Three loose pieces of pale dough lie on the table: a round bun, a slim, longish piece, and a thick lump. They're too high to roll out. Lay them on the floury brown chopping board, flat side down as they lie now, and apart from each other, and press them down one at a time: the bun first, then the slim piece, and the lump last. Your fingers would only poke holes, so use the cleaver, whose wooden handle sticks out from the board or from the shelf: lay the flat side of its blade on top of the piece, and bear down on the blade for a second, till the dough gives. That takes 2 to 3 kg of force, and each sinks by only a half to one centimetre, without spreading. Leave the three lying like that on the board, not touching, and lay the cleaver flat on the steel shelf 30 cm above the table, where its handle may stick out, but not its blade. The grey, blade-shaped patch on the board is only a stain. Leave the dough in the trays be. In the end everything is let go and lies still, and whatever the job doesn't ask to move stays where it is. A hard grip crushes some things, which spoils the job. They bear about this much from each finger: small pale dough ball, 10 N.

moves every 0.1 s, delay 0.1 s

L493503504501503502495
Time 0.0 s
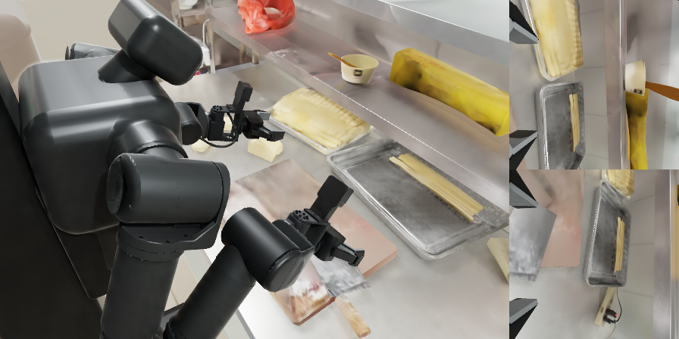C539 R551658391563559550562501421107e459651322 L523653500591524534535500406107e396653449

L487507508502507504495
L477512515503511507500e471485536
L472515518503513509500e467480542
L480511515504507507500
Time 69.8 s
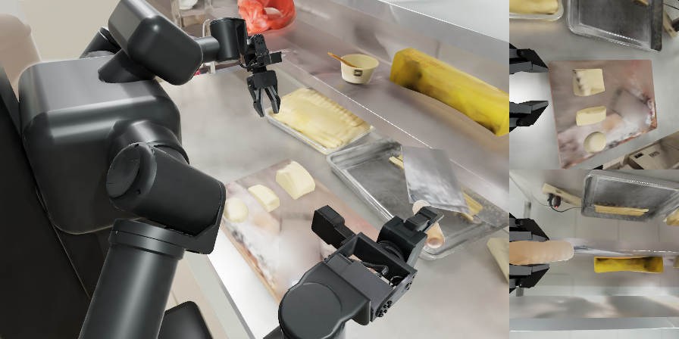C539 R582616366579511561507401508030e469624284 L513650512524585454411501455040e418607515

R533489510501511497490
R534490512501511498490 Le499494502
R521491508501507498490 Le499494502
R522491508501507498490
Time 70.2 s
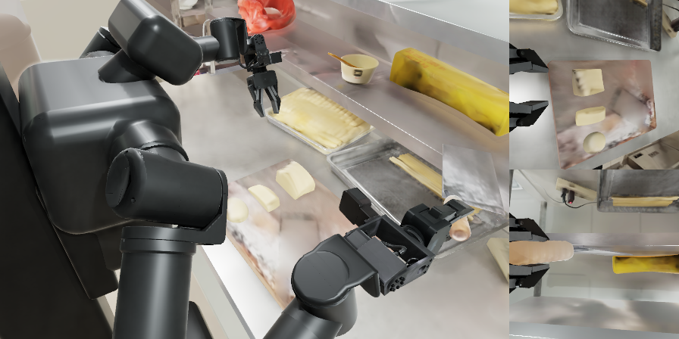C539 R593615369587510549507401507030e482628288 L513650512524585454411501455040e418606515

R531493508501510498490
R536491509501512497490
R523490508501507498490
R524489508501507498490e531502516
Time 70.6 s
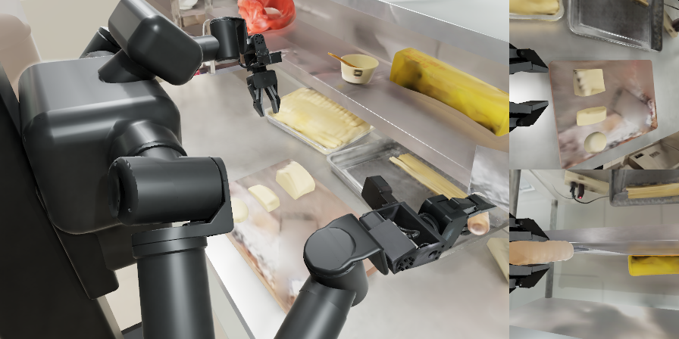C539 R604616372592510537509401506030e495631295 L513650512524585453411500455040e417606516

R532490507501511497490
R537489508501512497490
R523489508501507498490
R523493506501507497490
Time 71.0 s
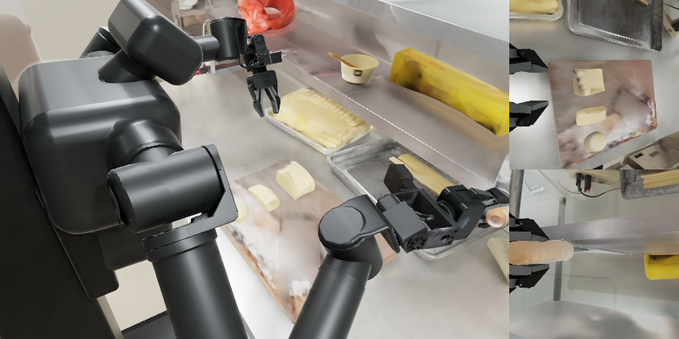C539 R616616375597511524510401505030e506634305 L513650512524585454411501455040e418606516

R527497505501509497490
R526500504501509499490
R521495504501507498490
R514493501501505497490
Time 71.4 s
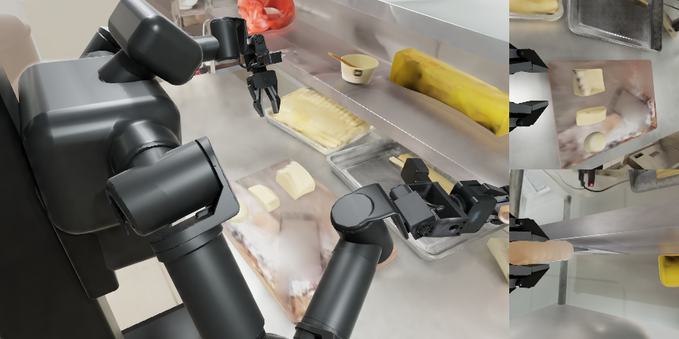C539 R625619377599510513510401504030e512636314 L513650512524585454411501455040e418606516

R508497499501502498490
R505500498
R504501498
R503501498 Le499495502
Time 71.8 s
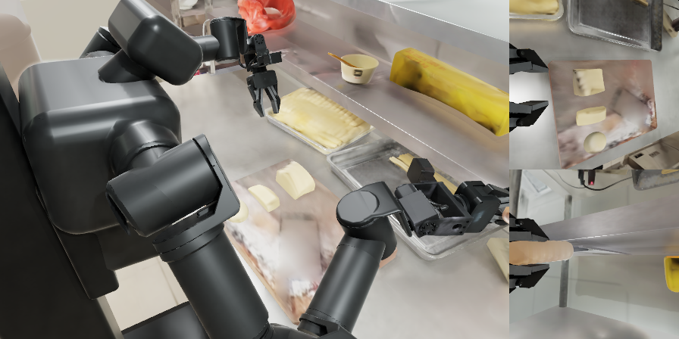C539 R627621378599510512510401504030e514637318 L513650512524585454411501455040e417605516

R503500498 Le499495502
R503500498
R502501498
R502502498
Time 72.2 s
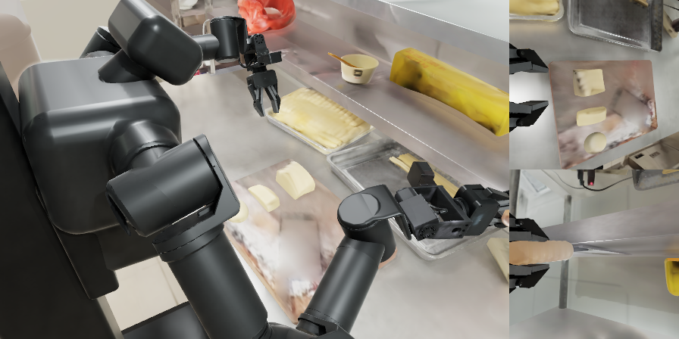C539 R627623378599509512508400504030e513638318 L513650512524585454411501455040e417604516

R502500498500501499531
R501499497500501499531
R501498497501501499527
R501498497501501500509
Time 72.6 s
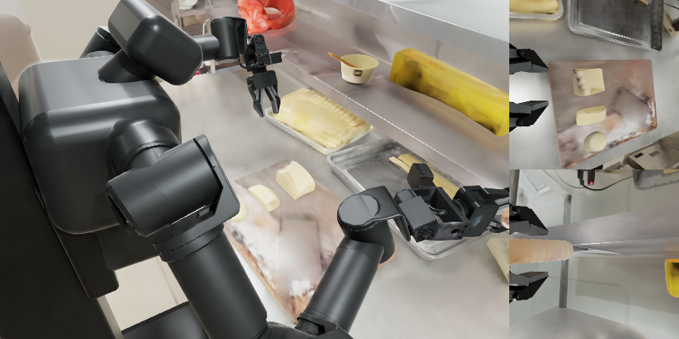C539 R628623379599508512507400504058e513638319 L513650512524585453411501455040e417604516

R501499497
R501498497
R501498497
R501498498
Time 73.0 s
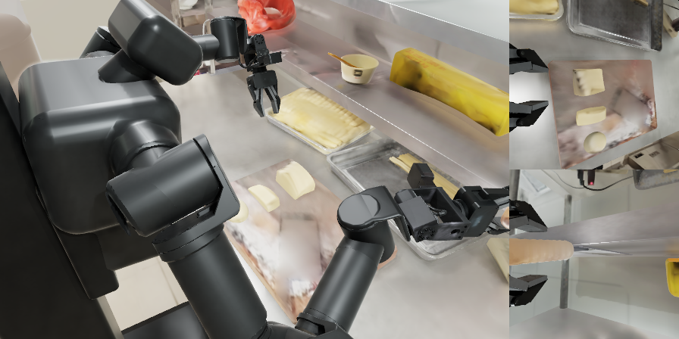C539 R628623378599508511508400503060e513638319 L513650512524585454411501455040e417604516

hold
R500499500
R500499500
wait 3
R490499499
R481498498
R471499497
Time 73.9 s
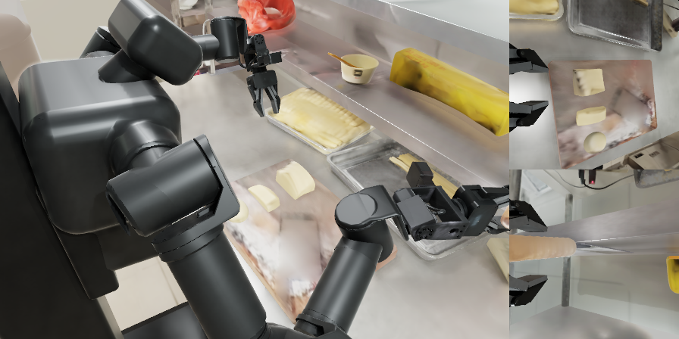C539 R624622377599508511508400503060e511638317 L513650512524585454411501455040e417604516

R465499496
R472501498
R477502498
R477501498
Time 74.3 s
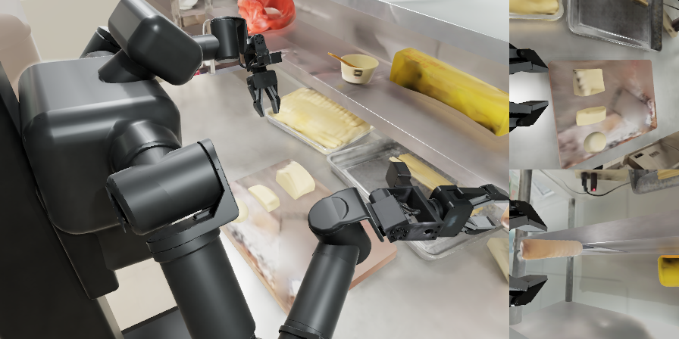C539 R613621376599508511507400503060e506639313 L513650512524585454411501455040e417604516

R479501499
R483502500
R488501499
R490501499
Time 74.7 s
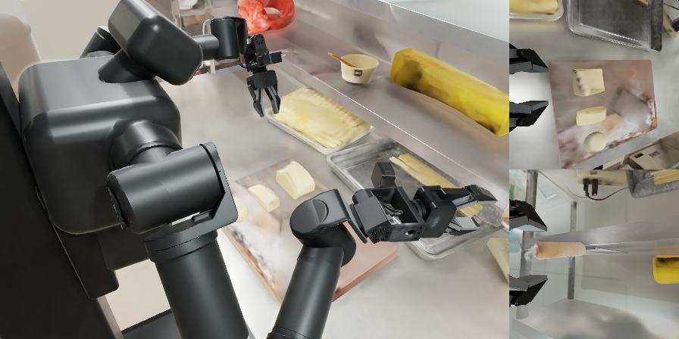C539 R606620375599508511508400503060e503639310 L513650512524585454411501455040e417604516

R491501499
R491502500
R492502500
R493501500
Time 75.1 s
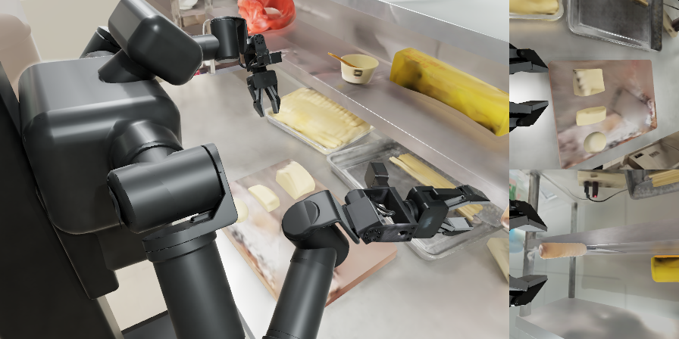C539 R603620374599508511508400503060e501639309 L513650512524585454411501455040e417604516

R493501500
R494501500
R496502500
R498501500
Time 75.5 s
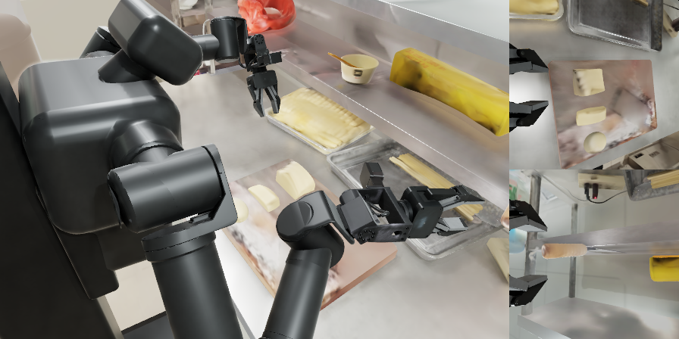C539 R601620374599508511508400503060e500639308 L513650512524585454411501455040e417604516

hold
hold
hold
hold
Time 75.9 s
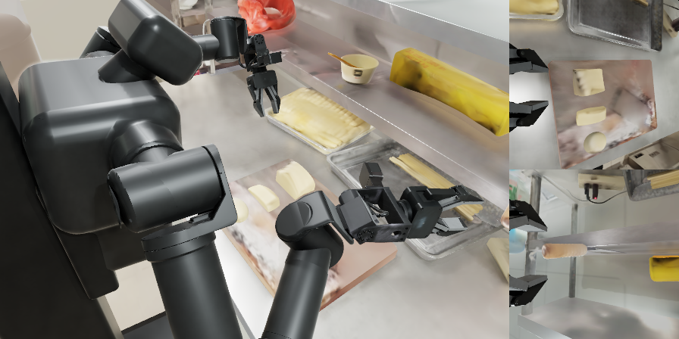C539 R601620374599508511508400503060e500639308 L513650512524585454411501455040e417604516

hold
hold
hold
hold
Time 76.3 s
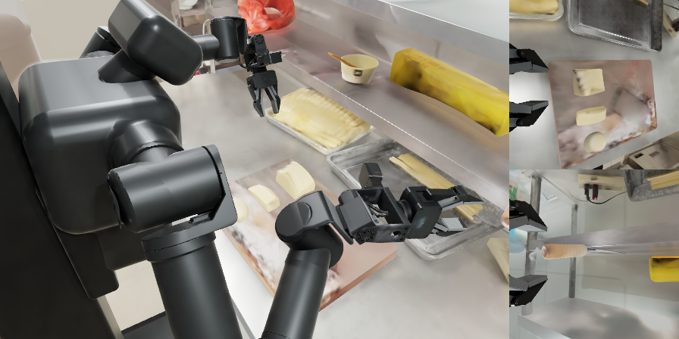C539 R601620374599508511508400503060e500639308 L513650512524585454411501455040e417604516

hold
hold
hold
hold
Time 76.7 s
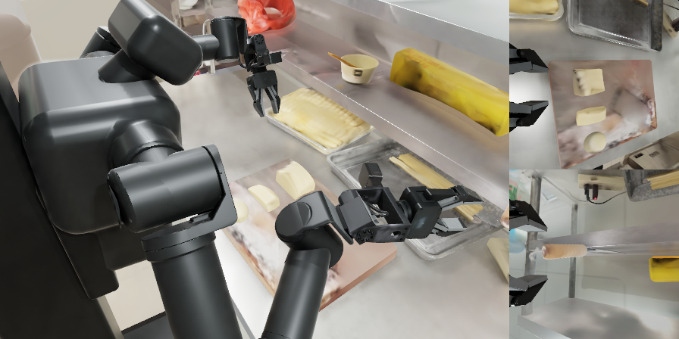C539 R601620374599508511508400503060e500639308 L513650512524585454411501455040e417604516

done
